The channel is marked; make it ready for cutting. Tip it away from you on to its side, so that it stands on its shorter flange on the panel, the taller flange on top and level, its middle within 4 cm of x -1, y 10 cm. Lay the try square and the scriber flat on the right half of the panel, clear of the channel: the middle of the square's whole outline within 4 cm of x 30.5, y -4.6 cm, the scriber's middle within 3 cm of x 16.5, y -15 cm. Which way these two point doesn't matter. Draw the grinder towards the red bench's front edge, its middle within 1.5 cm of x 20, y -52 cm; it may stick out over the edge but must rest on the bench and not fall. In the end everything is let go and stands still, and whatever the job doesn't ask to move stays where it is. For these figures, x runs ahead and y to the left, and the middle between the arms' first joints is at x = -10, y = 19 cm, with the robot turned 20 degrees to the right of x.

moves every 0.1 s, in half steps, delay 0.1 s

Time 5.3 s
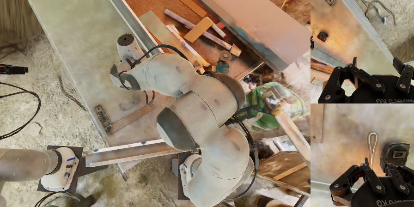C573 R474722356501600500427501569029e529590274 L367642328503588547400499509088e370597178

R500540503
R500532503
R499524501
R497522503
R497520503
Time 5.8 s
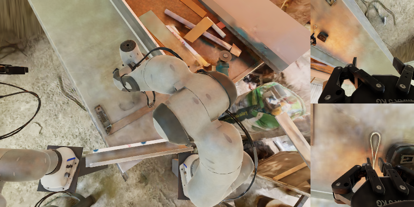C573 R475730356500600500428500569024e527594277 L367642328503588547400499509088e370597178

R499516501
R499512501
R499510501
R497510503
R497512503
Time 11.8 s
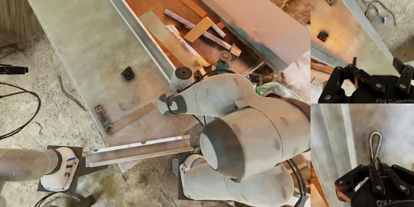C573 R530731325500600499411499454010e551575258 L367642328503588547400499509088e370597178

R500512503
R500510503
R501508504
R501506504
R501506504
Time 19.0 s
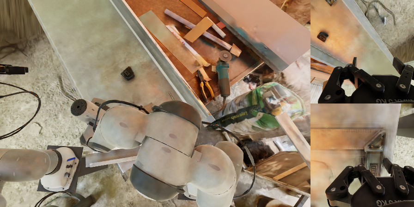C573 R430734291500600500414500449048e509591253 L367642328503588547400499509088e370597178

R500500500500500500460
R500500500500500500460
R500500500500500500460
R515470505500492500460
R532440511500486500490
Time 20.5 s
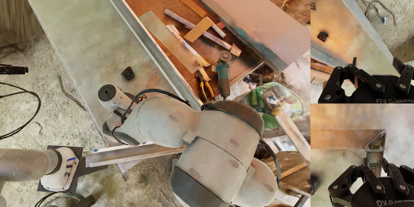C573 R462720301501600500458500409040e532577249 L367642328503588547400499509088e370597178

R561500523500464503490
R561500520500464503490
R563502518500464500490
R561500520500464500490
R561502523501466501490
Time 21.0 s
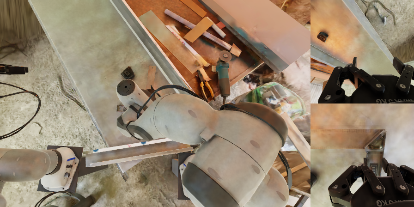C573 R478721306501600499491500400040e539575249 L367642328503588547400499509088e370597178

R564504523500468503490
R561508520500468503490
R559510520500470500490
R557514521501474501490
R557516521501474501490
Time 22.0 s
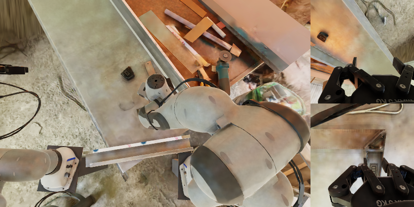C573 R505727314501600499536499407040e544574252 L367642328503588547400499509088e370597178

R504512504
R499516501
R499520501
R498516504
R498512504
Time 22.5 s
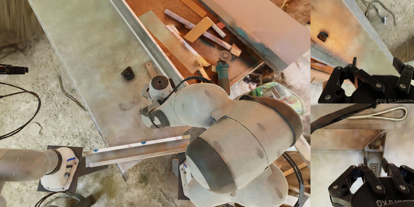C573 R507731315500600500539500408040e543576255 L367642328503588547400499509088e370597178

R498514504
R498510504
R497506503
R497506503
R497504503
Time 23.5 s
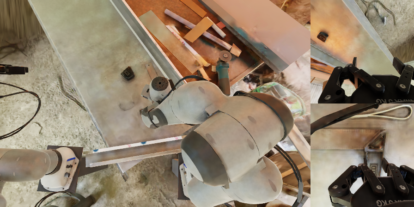C573 R507734315500600500539500408040e541577257 L367642328503588547400499509088e370597178

R500498500500500500517
R500498500500500500512
R501478499
R501456499
R502422496
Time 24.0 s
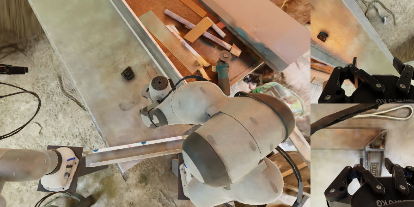C573 R506732316500600500539500408058e543576255 L367642328503588547400499509088e370597178

R504406496
R504398496
R504400496
R502402496
R502402496
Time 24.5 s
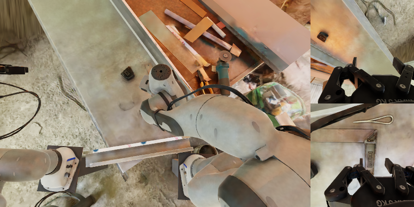C573 R507707316499600501540501408058e556570237 L367642328503588547400499509088e370597178

R502444496
R503486497
R501514499
R499506501
hold
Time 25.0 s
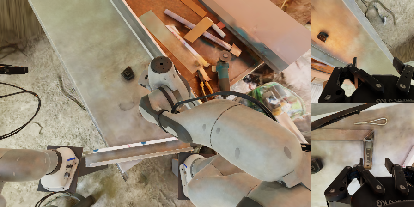C573 R507698315500600500540500408058e561570230 L367642328503588547400499509088e370597178

hold
hold
hold
R508500506499506499500e500500503
R523500531500520500500e492500512
R544498563500538500500e482500527
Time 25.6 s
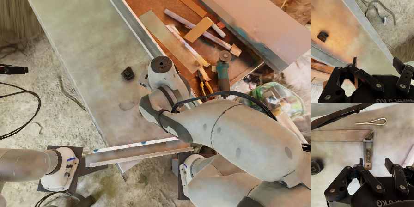C573 R508697316500600500535500406058e561570231 L367642328503588547400499509088e370597178

R569502594500556500500e474502546
R590504610499570499500e473504560
R616508619500582497500e480508570
R642510620500588497500e491512579
R665514615500592500500e505518582
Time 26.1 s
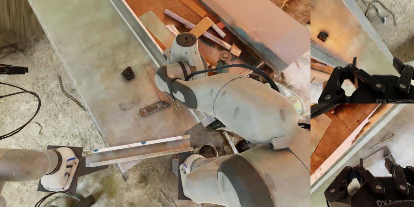C573 R532698342501600500473500404058e557571243 L367642328503588547400499509088e370597178

R684518603500596500500e519522586
R694524585500596500500e534526582
R698526566499592501500e550530576
R695528547499584501500e558532566
R670526529499572501500e556530552
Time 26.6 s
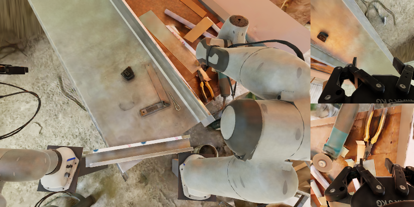C573 R583703364501600500408501460058e564577262 L367642328503588547400499509088e370597178

R635524515501560501500e549526536
R602518505501546501500e540520523
R558510501501526501500e525512512
R515504505500508500500e508506506
R496502504
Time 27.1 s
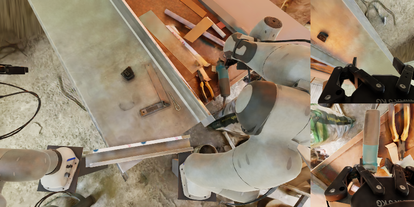C573 R612708366500600500400500502058e575582269 L367642328503588547400499509088e370597178

hold
hold
hold
R501528501500500503529
R500552503500500503529
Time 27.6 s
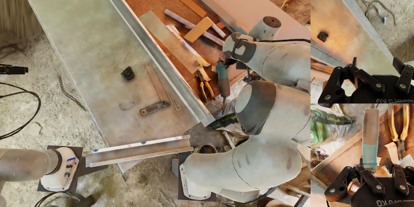C573 R611708366500600500400500502059e575582270 L367642328503588547400499509088e370597178

R501566507501500501527
R500562508501502499517
R500556506501502499507
R498558504
R500536503
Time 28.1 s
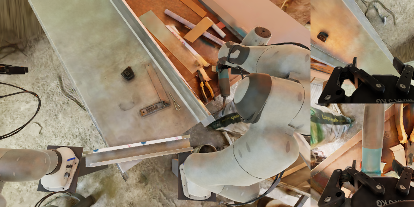C573 R611725366500600500400500503087e578588278 L367642328503588547400499509088e370597178

R501530501
R501526501
R501538501
R501526504
R501516504
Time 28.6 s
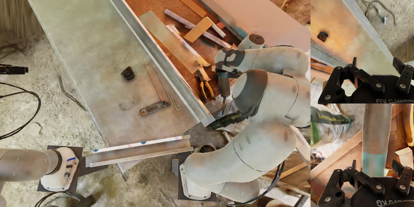C573 R611733366500600500400500503087e579592282 L367642328503588547400499509088e370597178

R500514503
R500520500
R500518503
R500514503
R500514503
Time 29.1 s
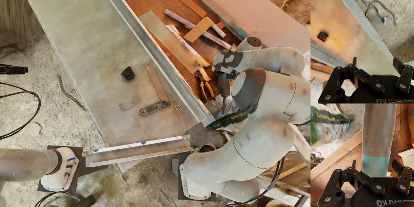C573 R611737366500600500400500503087e580594284 L367642328503588547400499509088e370597178

R501516501
R503510503
R503504503
hold
hold
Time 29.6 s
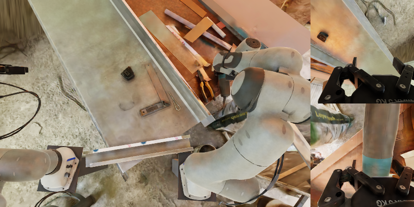C573 R611739367500600500400500503087e580595285 L367642328503588547400499509088e370597178

hold
R500500500500500500460
R500500500500500500460
R500500500500500500460
R499500501500500500460
R501500501500500500460
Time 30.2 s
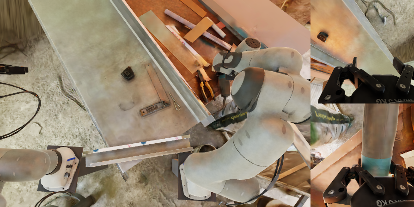C573 R611739367500600500400500503064e580595285 L367642328503588547400499509088e370597178

R501500501500500500460
R501488499500500500460
R503474497
R508468488
R512460481
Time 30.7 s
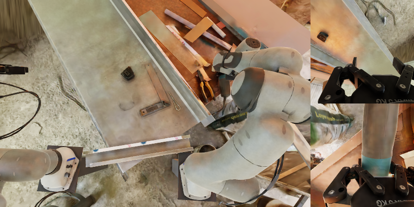C573 R611738366500600499400500503064e580595284 L367642328503588547400499509088e370597178

R517468477
R515480475
R511488482
R508490490
R506490495
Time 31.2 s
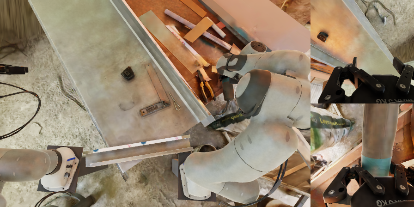C573 R614737359500600499400500503064e581592281 L367642328503588547400499509088e370597178

R506490497
R506494500
R503496506
R501494507
R500494508
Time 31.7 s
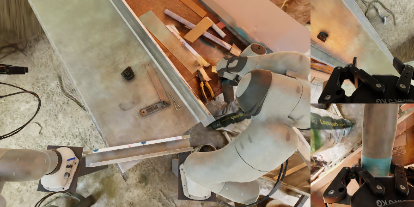C573 R615739357500600499400500503064e582592281 L367642328503588547400499509088e370597178

R501500510
R501500510
R501500510
R501500510
R501500510
R501500510
R501500510
R501500510
R501500510
R501498510503500500524
R501498510503500500524
R501496510503500500524
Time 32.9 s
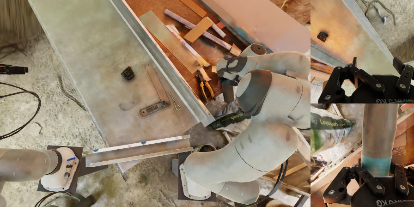C573 R615739358500600499400500503067e582592281 L367642328503588547400499509088e370597178

R499498501500500500517
R497480500500500500507
R497460500
R497424497
R497406494
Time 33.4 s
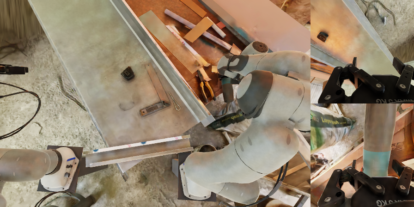C573 R616733359500600500400500503087e580590278 L367642328503588547400499509088e370597178

R496400496
R496404496
R497408497
R497404497
R497444497
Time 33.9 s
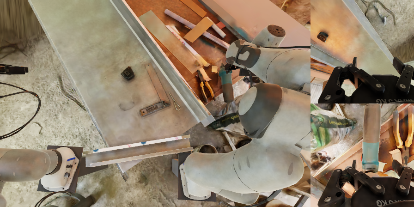C573 R616708359500600500400500503087e575580266 L367642328503588547400499509088e370597178

R497486497
R499514499
R500504503
R500494500
hold
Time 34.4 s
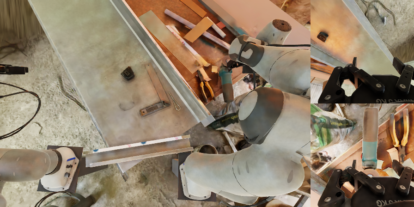C573 R615703359500600500400500503087e574579264 L367642328503588547400499509088e370596178

hold
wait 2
L508502503499502501500e496496504
L531508510494508503500e485482519
L567520517488516505500e470462541
L604528525484522506500e457444566
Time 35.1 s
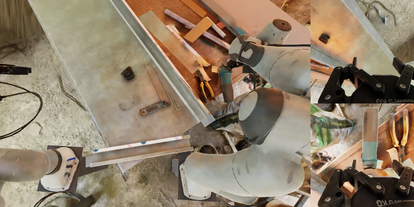C573 R615703359500600500400500503087e574579263 L371643329504590544401497513088e368594181

L638538523480528510500e456434589
L666546513478536515500e464430609
L691558493477542516500e479430625
L710570466476544519500e500436633
L721582431476548522500e525446637
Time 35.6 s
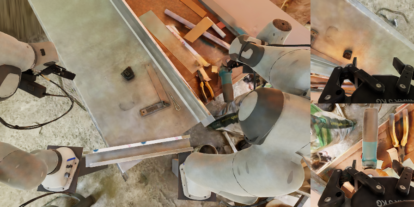C573 R615703359500600500400500503087e574579263 L413656330504597525412491546088e361579205

L724592396479552525500e553456633
L713600360482552525500e577470620
L686604327485550525500e593484599
L658606305485550525500e605496577
L621602295486546523500e612508552
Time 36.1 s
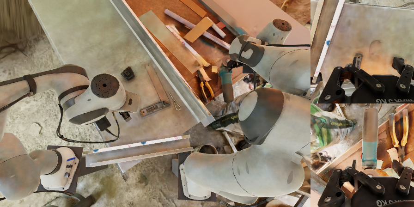C573 R615703359500600500400500503087e574579263 L467683293489599509448487584088e376570234

L587596299489542521500e609516530
L554584313492536518500e594520511
L527568343495528515500e576520501
L512550386495520513500e558518496
L504528436498512507500e533512494
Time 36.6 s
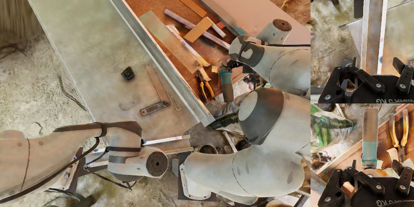C573 R615703359500600500400500503087e574579263 L483706244474596507482489598088e400574241

L502508482e511504498
L501498504
L500498506
hold
hold
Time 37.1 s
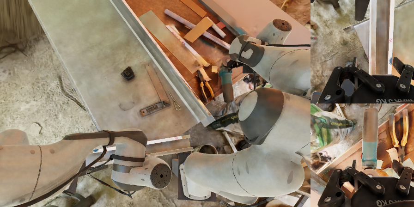C573 R615703359500600500400500503087e574579263 L484708239473596507486489598088e404575240

L498524507500500500461
L497548514500500500461
L498566518500500500464
L499562517500500500474
L497550511500500500483
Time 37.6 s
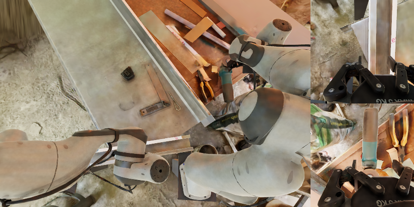C573 R615703359500600500400500503087e574579263 L483717242472596507486489598061e409577242

L493542507500500500492
L493536504
L497520503
L499516501
L497516503
